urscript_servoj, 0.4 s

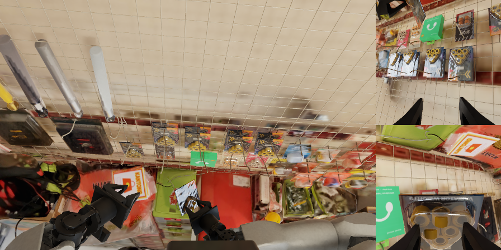R joints -55 -50 91 145 95 11 64, 357 30 348, 68 52 -52, -54 83 12, 42. L joints -37 81 74 -152 -28 -54 45, 322 201 625, 61 -46 -64, 56 83 -6, 40. Camera 79 53 1434, 49 -1 -87, 0 -100 1
servoj([-0.9616, -0.8693, 1.5903, 2.5292, 1.6600, 0.1948, 1.1147]) # right
rq_move(136) # right
servoj([-0.6471, 1.4110, 1.2898, -2.6474, -0.4831, -0.9443, 0.7899]) # left
rq_move(143) # left

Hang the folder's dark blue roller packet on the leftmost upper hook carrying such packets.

servoj([-0.9991, -0.8613, 1.5624, 2.5462, 1.8024, 0.2341, 1.0124]) # right
rq_move(211) # right
servoj([-0.8847, 1.4120, 1.4277, -2.6141, -0.9052, -0.9488, 0.3148]) # left
rq_move(141) # left
